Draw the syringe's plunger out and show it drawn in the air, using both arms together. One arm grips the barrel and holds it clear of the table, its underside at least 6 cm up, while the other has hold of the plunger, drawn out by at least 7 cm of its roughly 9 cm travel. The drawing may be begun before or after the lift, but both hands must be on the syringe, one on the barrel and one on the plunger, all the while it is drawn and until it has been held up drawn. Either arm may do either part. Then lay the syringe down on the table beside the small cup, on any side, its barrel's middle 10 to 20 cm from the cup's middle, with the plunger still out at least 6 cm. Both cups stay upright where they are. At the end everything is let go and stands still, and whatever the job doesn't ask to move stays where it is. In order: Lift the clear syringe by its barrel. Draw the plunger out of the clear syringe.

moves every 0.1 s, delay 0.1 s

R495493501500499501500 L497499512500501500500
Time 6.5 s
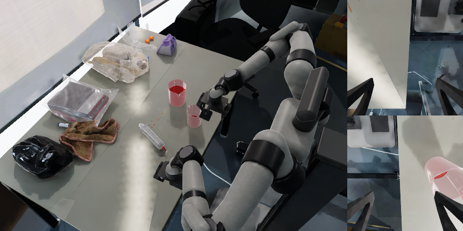C552 R536757449502600500412502547090e607669473 L493758366501600498590498456089e514670296

R490486503499498501500 L492499522500502500500
R482477504497493505500 L487498540500511502500
R477472505495489508500 L481495551501519504500
R481476506494487508493e511478494 L484496551501526505494
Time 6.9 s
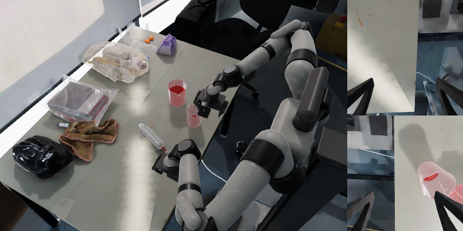C552 R530751449497600496408499540090e608666473 L489759377499600499585500447089e510673302

R483481506494487508493e509480494 L490499541501528504494e489497526
R483483506494487510492 L491501531500527504493e493495519
R482483505494487511500 L487499527501526506500
R484486505494487510494 L489500524501527506494
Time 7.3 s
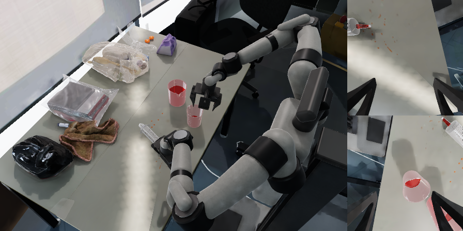C552 R523743449487598485403490521080e612661471 L485758394493600504558507419081e505674312

R485489504494487509500 L493502522500527505500
R485491502493487509495 L491502520500526505494
R484491502493487510500 L490502520500527505500
R483492502493487510495 L489501519501527505495
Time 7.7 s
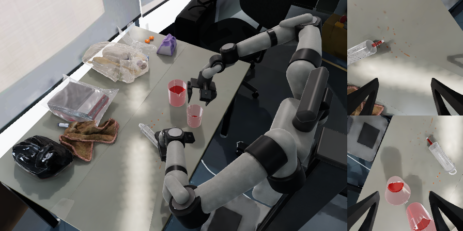C552 R517737450478594472403478502073e612661471 L483760403489599508521510403074e503675316

R483492500493486509500 L488499521502527506500
R481491497492486509494 L489500521502526506495
R480491496492486509500 L490501521502526506500
R478492497492486509494 L490502521502527506494
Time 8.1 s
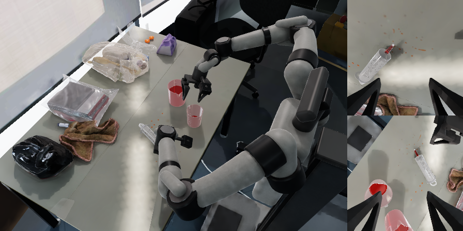C552 R509733450472587459408464486065e609665473 L480762411487598515481512403068e501677322

R477492496492485509500 L491503520502527505500
R472491495493485509495 L491504520502526505494
R468490493493486509500 L491505521502526505500
R470492492494490506500 L492506520502522504500
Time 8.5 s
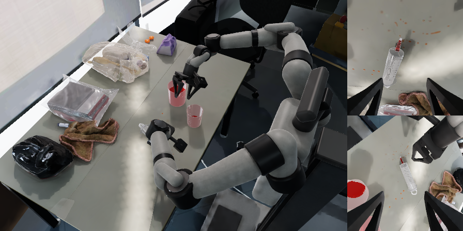C552 R499728450471579445418450472058e599674475 L477763419486596523444512418061e500679330

R474494492496493503500 L494508518501518503500
R481496494498496501500 L495509515501511502500
R486496496 L496508513501506501500
R494498498 L497504507
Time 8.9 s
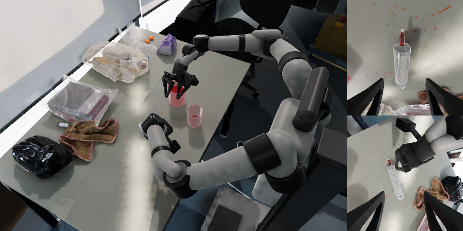C552 R490726447473575439422446468058e589681475 L475767426488595528426510433060e499682338

R497498500 L497501502
L496499499
L496499499
L496499499
L496499498
L497499499
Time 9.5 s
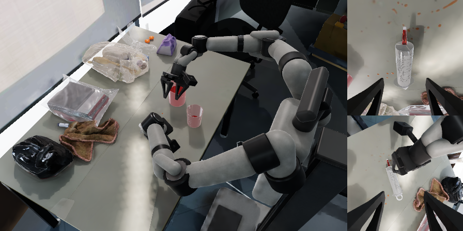C552 R489726447473575439422446468058e588681474 L474767427489595528425511434060e499684340

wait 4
L497505504
L495511508
L495522514499501499500
L497528519499503499500
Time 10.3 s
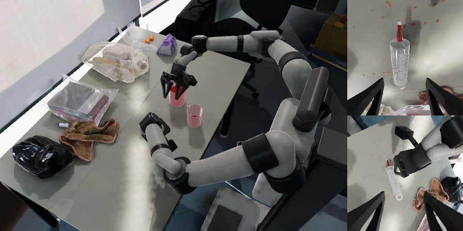C552 R489726447473575439422446468058e588681474 L471770428488595528426510433060e499686343

L498532519
L501533518
L502528513
L503522510
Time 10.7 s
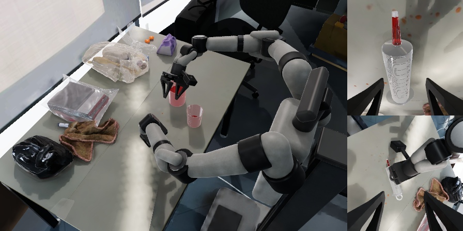C552 R489726447473575439422446468058e588681474 L468782434488596527425509435060e501693353

L502512508
L502506506
L501502504501500500460
L500501503501500500460
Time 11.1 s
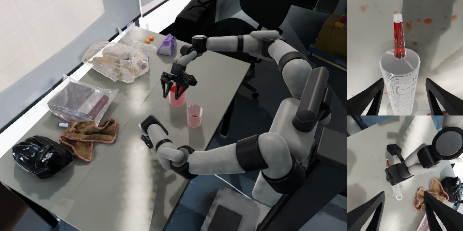C552 R489726447473575439422446468058e588681474 L469787436490596527424510435053e503696358

L500500502501500500460
L500500502501500500464
L500500502501500500464
L500500501500500500464
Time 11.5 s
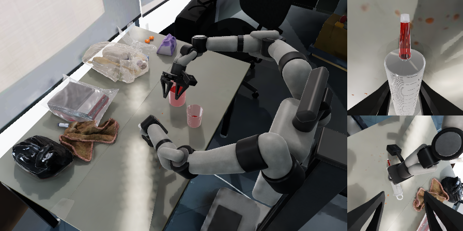C552 R489726447473575439422446468058e588681474 L469787436490596527424510436037e503696358

L500491500
L501481499
R499505497 L508464491501502501490
R497509494 L509452479500503503490
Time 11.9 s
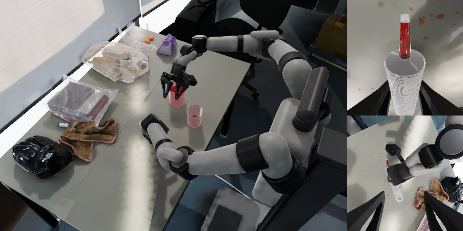C552 R489726447473575439422446468058e588682474 L472782437492595530424513436037e502694355

R495516488 L514455465502509504490
R493521485499500501500 L514460459504514506490
R493526482 L519469453505519505490
R493527481 L520473452507522505490
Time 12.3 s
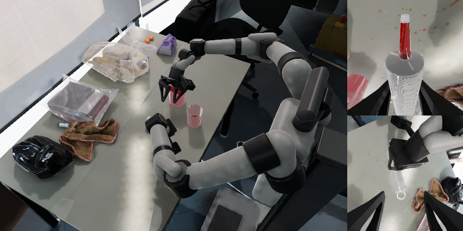C552 R487731444472575440423445467058e586684474 L481765426493593535414513450037e499682336

R494521483 L515480458506519505490
R495517486 L511487463504515504490
R497513491 L504492474503509503490
R498510493499501501500 L503494482502506501490
